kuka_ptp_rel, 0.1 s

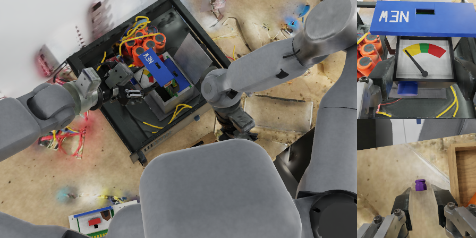R joints -143 -67 63 102 -19 40 -38, 243 -184 14, -38 -18 -91, -43 90 0, 27. L joints 134 35 -73 -115 -78 1 6, 447 47 202, 34 -72 -60, -90 -43 0, 60. Camera 4 45 1293, 28 -5 -96, -19 -98 0

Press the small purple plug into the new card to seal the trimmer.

R: PTP_REL {A1 0.62, A2 -0.94, A3 -0.96, A4 0.03, A5 0.06, A6 -0.28, A7 1.08}
R: GRIP(28.2)
L: GRIP(19.4)
